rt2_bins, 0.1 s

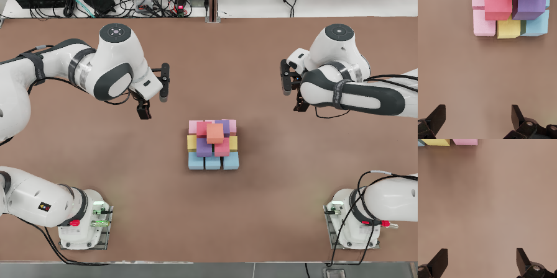R 385 -300 193, 0 0 -100, 100 1 0, 86. L 328 246 244, -1 1 -100, -100 -1 1, 86. Camera -93 29 1035, 35 0 -94, 0 -100 0

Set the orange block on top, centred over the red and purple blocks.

0 128 128 128 128 128 128 0 128 128 128 128 128 128 0
